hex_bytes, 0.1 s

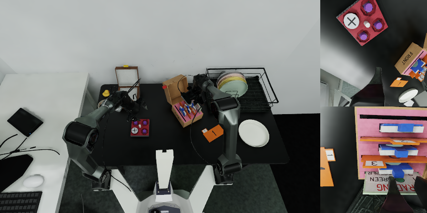R 198 950 596, -1 100 2, -50 -2 87, 29. L -110 866 471, 36 92 12, 52 -31 80, 65. Camera 1078, -1 86 51, 100 1 0

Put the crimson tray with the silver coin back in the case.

800800800800800800B328237CB86484382E8D3808
